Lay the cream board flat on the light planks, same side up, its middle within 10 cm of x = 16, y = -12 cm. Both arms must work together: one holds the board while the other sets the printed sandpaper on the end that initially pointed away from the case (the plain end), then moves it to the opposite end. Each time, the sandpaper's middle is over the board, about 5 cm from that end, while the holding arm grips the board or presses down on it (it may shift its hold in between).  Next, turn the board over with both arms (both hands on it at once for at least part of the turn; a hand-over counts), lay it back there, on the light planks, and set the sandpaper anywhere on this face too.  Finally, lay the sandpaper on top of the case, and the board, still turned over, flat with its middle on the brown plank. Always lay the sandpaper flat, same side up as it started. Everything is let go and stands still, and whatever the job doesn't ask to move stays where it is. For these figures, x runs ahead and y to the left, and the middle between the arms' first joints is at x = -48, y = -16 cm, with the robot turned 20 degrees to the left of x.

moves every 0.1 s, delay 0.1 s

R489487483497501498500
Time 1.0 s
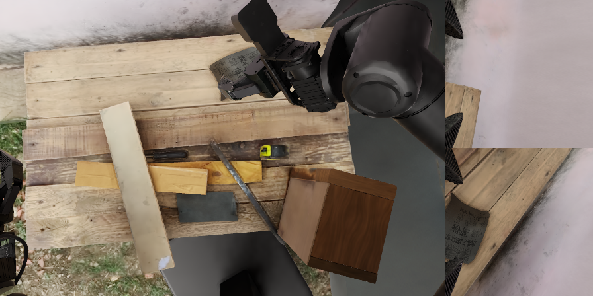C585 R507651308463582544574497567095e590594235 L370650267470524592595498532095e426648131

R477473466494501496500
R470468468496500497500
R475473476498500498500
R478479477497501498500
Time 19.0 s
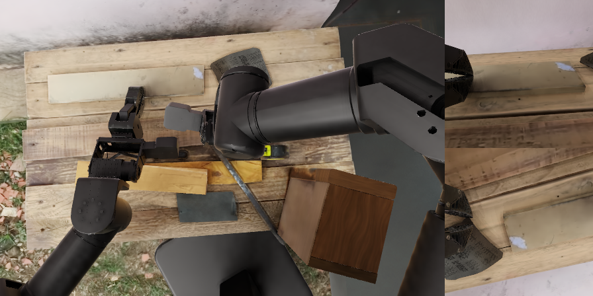C585 R499684299495585552521450584010e553564258 L445685308506553584496585447000e410627176

R503453521500501501492e520481492 L501506497
R503447522501501501493e521481491 L501506497
R501445519502501501495 L501506497
R499462511 L501506497
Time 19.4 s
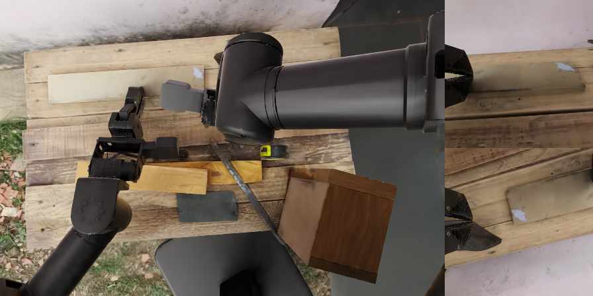C585 R502667304496586551521451585004e559557255 L445685308506553584496585447000e410627176

R497480507 L501506497
R500495501 L501506497
R500497500 L501506497
R500498500 L501506497
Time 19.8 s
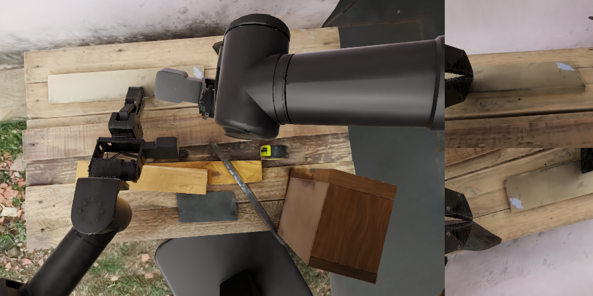C585 R501660306495585552522450584003e561553254 L445685308506553584496585447000e410627176

R500498501 L501506497
R500498501 L501506497
R500498501 L501506497
L501506497
L501506497
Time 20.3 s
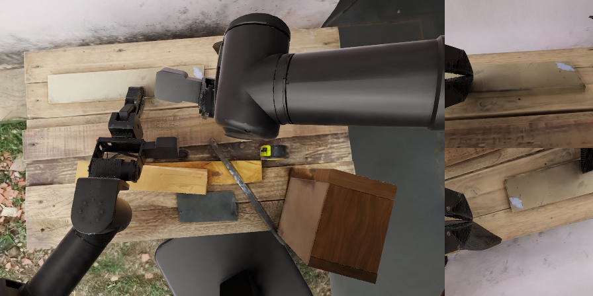C585 R501660307496585552522450584003e561553254 L445685308506553584496585447000e410627176

L501506497
L501506497
L501506497
L501506497
L501506497
R485498501500495500497 L501506497
R470496501500490500497 L501506497
R461494502500487500497 L501506497
R461495502500487501497 L501506497
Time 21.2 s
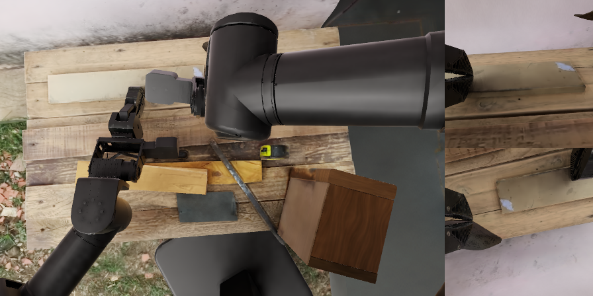C585 R494658307491585552514450585003e558552255 L445685308506553584496585447000e410627176

R462495502500488501497 L501506497
R462495501500488500497 L501506497
R461495501501487500497 L501506497
R461495501501487500497e482503503 L501506497
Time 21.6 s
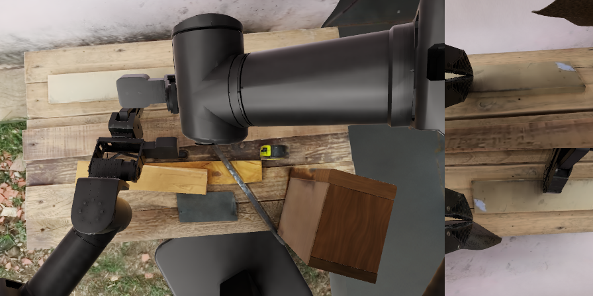C585 R479656308482585549499450586003e550550256 L445685308506553584496585447000e410627176

R462496501500488500497e483505503 L501506497
R463497500499488500497 L501506497
R462497500500488500497 L501506497
R462496501500488500497 L501506497
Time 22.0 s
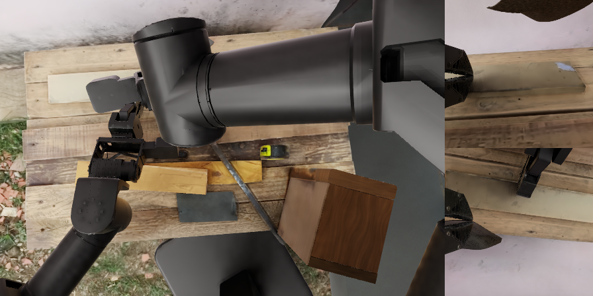C585 R466654309474585546486450585003e544550257 L445685308506553584496585447000e410627176

R462497500500488500498 L501506497
R463497501500488500498 L501506497
R463500498500488500497 L501506497
R464501496501489500497 L501506497
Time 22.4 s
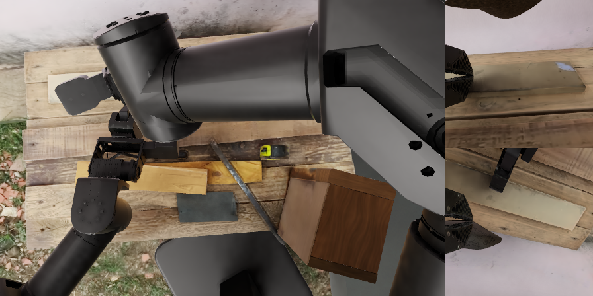C585 R451651310466585541472449581003e536549257 L445685308506553584496585447000e410627176

R465505490500490500498 L501506497
R464506487500490499498e479511500 L501506497
R464507486500490499498 L501506497
R463508484499490500498 L501506497
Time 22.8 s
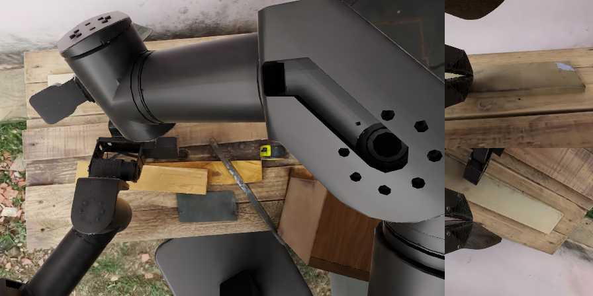C585 R436651308460584536459448575003e527552256 L445685308506553584496585447000e410627176

R464508484499490500498 L501506497
R464507484500491500498 L501506497
R464507484500491500498 L501506497
R463507483500490500498 L501506497
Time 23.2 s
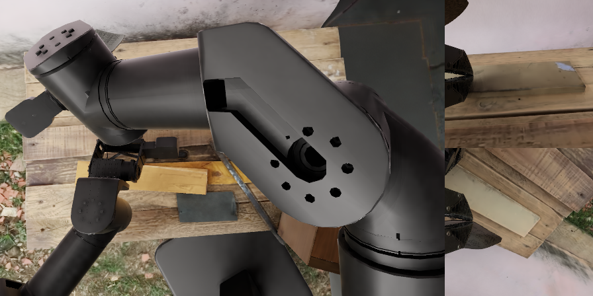C585 R424653303457584531451449570003e520555256 L445685308506553584496585447000e410627176

R464507484500490500498e479519496 L501506497
R464508483499490500498e480522496 L501506497
R464509482498491500498 L501506497
R464509483499491500498 L501506497
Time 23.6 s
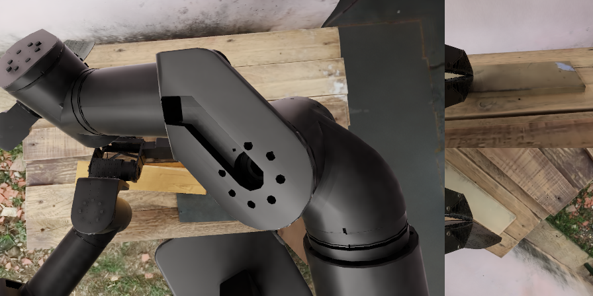C585 R410654298453584526441448562003e511561254 L445685308506553584496585447000e410627176

R472516486500493500498 L501506497
R481524489500495500498 L501506497
R496533489e497529500 L501506497
R506537489e506529504 L501506497
